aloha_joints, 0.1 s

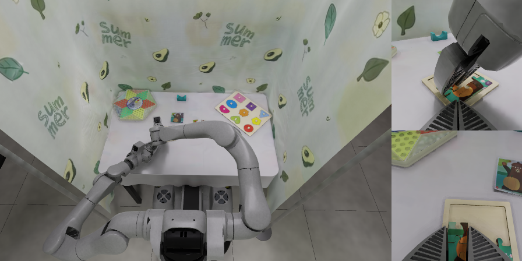R joints 24 5 -118 -85 164 -3 -56, 571 185 24, 54 12 -83, 22 -98 0, 26. L joints 123 61 -21 -133 -59 25 -2, 518 203 19, 78 -46 -42, -50 -86 0, 0. Camera -153 -44 1177, 55 2 -84, 2 -100 -1
[2.152, 1.070, -0.365, -2.325, -1.025, 0.435, -0.036, 0.00, 0.427, 0.088, -2.056, -1.489, 2.862, -0.046, -0.984, 0.22]

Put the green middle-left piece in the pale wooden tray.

[2.152, 1.070, -0.365, -2.325, -1.025, 0.435, -0.036, 0.00, 0.427, 0.088, -2.055, -1.489, 2.862, -0.047, -0.983, 0.31]
